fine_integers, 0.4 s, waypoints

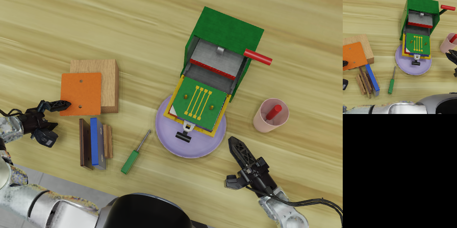R 259 -105 183, 63 78 0, 0 0 -100, 23. L 216 343 53, 56 -38 -73, 61 -41 68, 84. Camera 73 -18 978, 25 8 -97, 31 -95 0
25850,-10466,18268,-15034,5338,-5342,2336,21642,34284,5348,21541,11461,4457,8420

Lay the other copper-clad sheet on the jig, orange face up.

25850,-10465,18265,-15039,5337,-5347,2434,21775,34349,6425,17150,11564,8139,5921
